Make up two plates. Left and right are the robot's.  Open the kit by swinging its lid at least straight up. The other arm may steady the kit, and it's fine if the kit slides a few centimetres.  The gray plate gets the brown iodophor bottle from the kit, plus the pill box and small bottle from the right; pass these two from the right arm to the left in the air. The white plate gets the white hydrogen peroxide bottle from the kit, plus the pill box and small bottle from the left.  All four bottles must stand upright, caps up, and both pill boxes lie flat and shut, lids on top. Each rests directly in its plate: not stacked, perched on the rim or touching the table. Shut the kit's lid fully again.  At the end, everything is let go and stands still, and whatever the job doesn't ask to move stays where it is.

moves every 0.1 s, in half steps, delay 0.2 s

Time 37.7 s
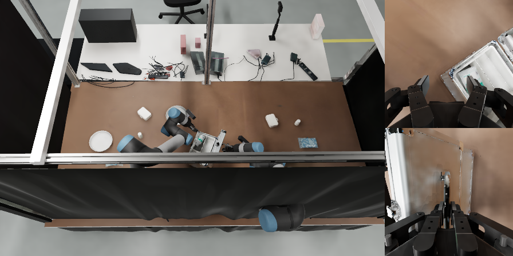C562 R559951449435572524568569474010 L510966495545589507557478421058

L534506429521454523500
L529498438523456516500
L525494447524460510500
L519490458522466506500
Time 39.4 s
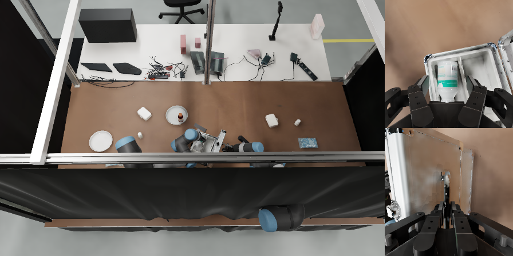C562 R559951449435572524568569474010 L518967480523591535584500446058

L509518515503498502493
L509518515
L511518516503498502500
L512518515
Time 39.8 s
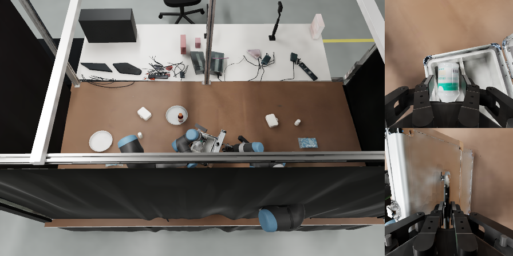C562 R559951449435572524568569474010 L519970482521591536584502446043

L510516514
L508514510
L507514507
L504514505
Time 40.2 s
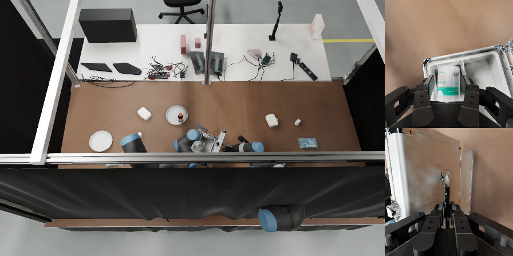C562 R559951449435572524568569474010 L520972483520591537585503447043

L502514504
L501514503
L501514503
L499512502
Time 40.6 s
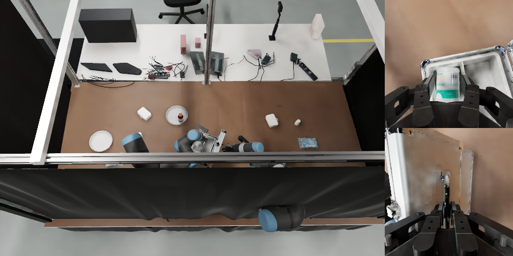C562 R559951449435572524568569474010 L520973484520590537585503447043

L499512502
L499512502
L499512502
L499512502
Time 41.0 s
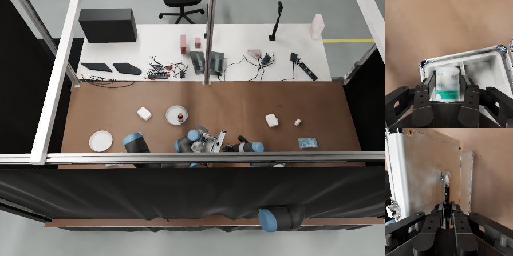C562 R559951449435572524568569474010 L521974484520590538585503447043

L499512502
L499510502
L497510501
L497510501
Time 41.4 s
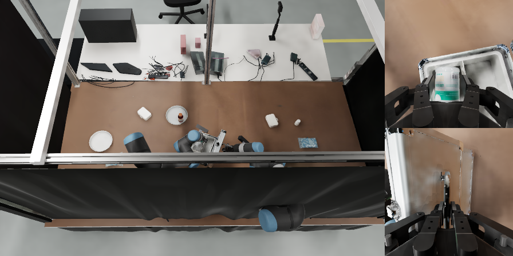C562 R559951449435572524568569474010 L521976484520590538585503447043

L497510501
L499510502
L499512502
L499510502
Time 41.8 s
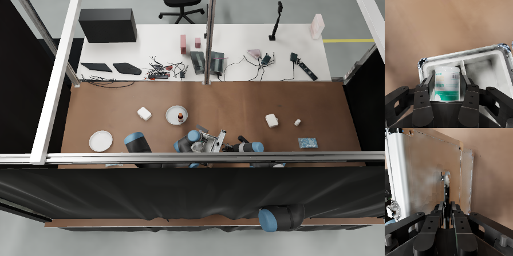C562 R559951449435572524568569474010 L521976484520590538585503447043

L499508502
L497506501
L497504501
hold
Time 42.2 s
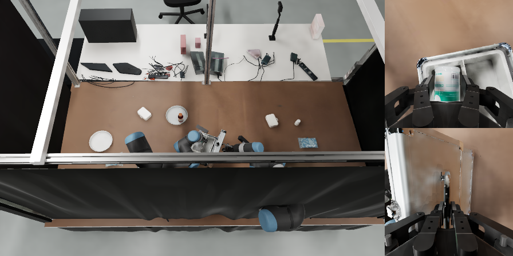C562 R559951449435572524568569474010 L521977484520590538585503447043

hold
hold
L499500502499500502474
L499500502499500502474
L499500502499500502474
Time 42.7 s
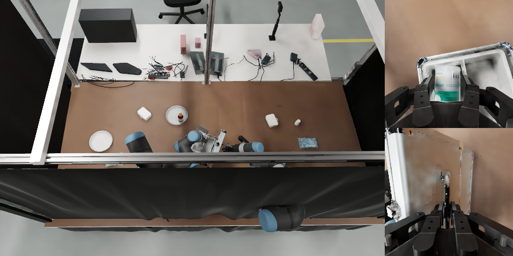C562 R559951449435572524568569474010 L520978484520590538585503447043

hold
L502498501500500500480
L502500501500500500479
L502500501500500500479
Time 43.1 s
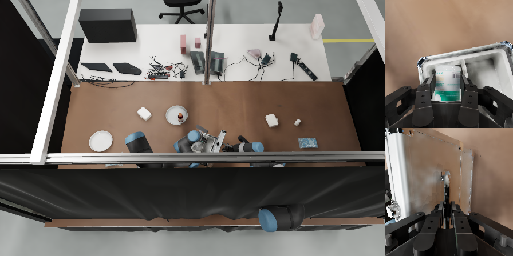C562 R559951449435572524568569474010 L520978484520591537585504447038

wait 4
L501484498
L501468498
L501428498
L503392499
L503382499
L503386499
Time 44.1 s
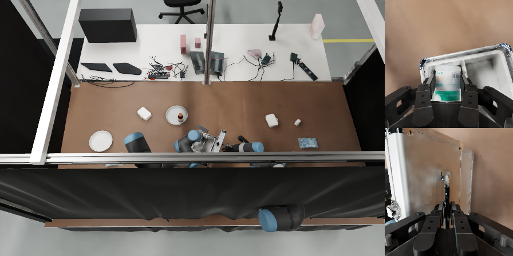C562 R559951449435572524568569474010 L520973484519591537585504447038

L501414498
L501444498
L501466498
L503480499
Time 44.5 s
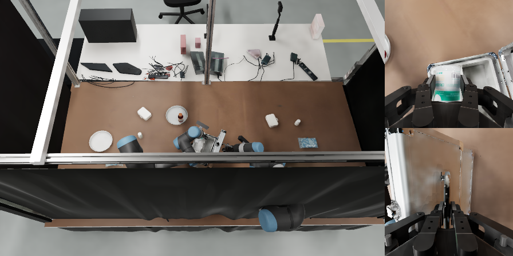C562 R559951449435572524568569474010 L520961484519591537585504447038

L503488499
L503492499
L503494499
L503494499
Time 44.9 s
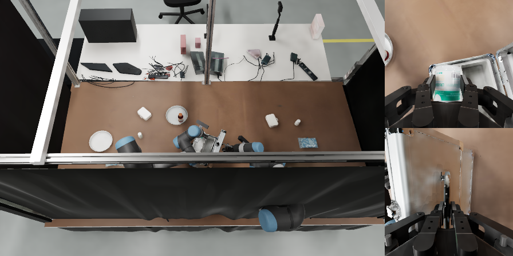C562 R559951449435572524568569474010 L520960484519591537585504447038

L503494499
L503494499
L503494499
L503496499
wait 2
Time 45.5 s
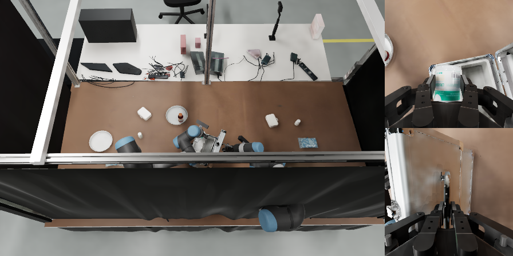C562 R559951449435572524568569474010 L520959484520591537585504447038

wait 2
L495502509501500503490
L474508531501496510490
L440518564502492520490
L395532602498486534490
L342544638496482549490
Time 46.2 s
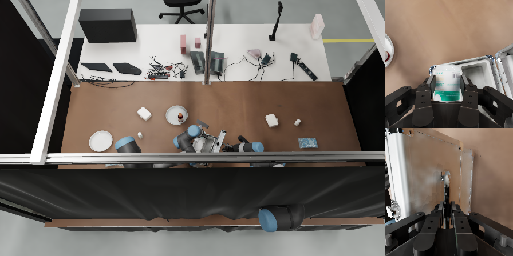C562 R559951449435572524568569474010 L519959486518591538585505447038

L285556666490476562490
L317546634490482550490
L272552641482478559490
L324538598485484543490
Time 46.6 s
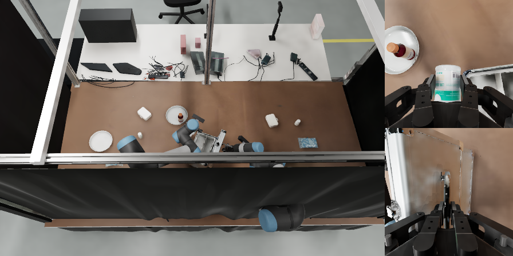C562 R559951449435572524568569474010 L500964502496593537586522454038

L267546608475482553490
L316536577479486541490
L247546586467482550490
L298536561473486540490
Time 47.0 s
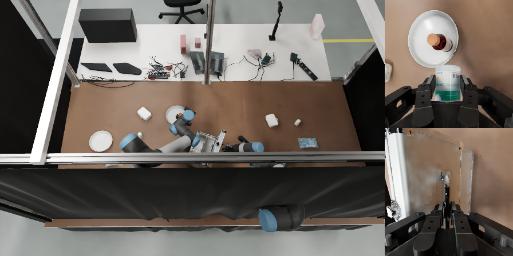C562 R559951449435572524568569474010 L477969516475592529583536458038

L225546561459482548490
L283536540465486537490
L210546533449482544490
L273536517458486533490
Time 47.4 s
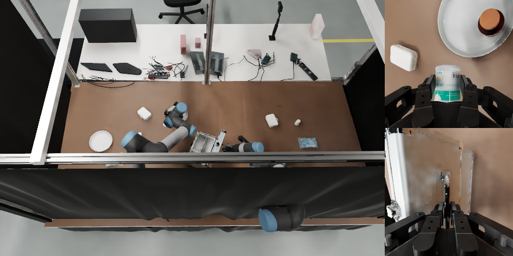C562 R559951449435572524568569474010 L449973524457589515579545458038

L202544499443484535490
L267534493455486527490
L203540467438484528490
L269532468452488520490
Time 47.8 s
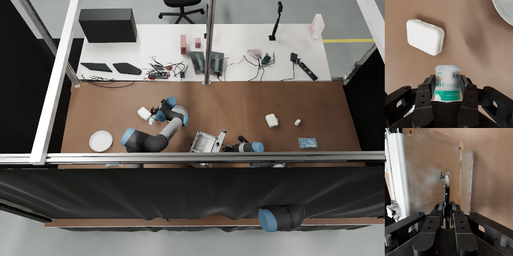C562 R559951449435572524568569474010 L418977527443582496574549454038

L212540438436484519490
L278532445449488513490
L228538412434484511490
L294530427449488506490
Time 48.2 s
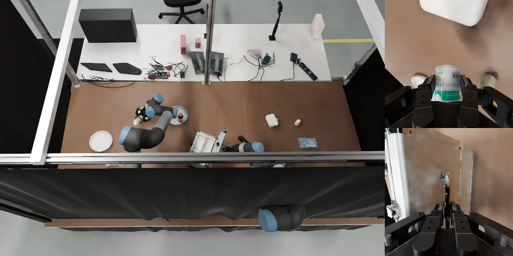C562 R559951449435572524568569474010 L388981522437574475573545448038

L251536393435484502490
L311528414451488500490
L277534381439484495490
L264536357435482491490
